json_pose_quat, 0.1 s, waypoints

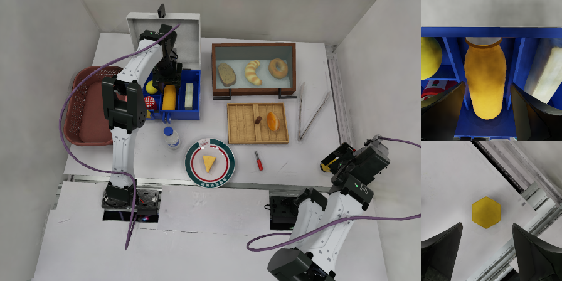R 149 -435 107, 51 -50 -70, -70 -72 0, 66. L 449 208 62, 9 0 -100, 3 -100 0, 56. Camera -26 25 839, 31 0 -95, 5 -100 2
{"right": {"position": [0.149, -0.435, 0.107], "rotation": [0.146, 0.855, -0.345, 0.359], "gripper": 0.066}, "left": {"position": [0.449, 0.208, 0.062], "rotation": [0.001, 0.999, 0.014, 0.045], "gripper": 0.056}}

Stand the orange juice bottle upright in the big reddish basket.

{"right": {"position": [0.148, -0.435, 0.107], "rotation": [0.147, 0.855, -0.345, 0.359]}, "left": {"position": [0.447, 0.211, 0.038], "rotation": [0.001, 0.999, 0.022, 0.037], "gripper": 0.057}}
